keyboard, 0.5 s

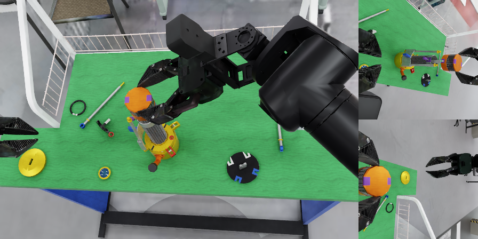R -173 579 297, -87 49 -1, -2 -1 100, 53. L -407 612 247, 75 64 18, 24 0 -97, 15. Camera 874, -15 91 39, 99 16 0

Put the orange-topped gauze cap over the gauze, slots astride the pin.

R> a9 r1 w2 i1 x41
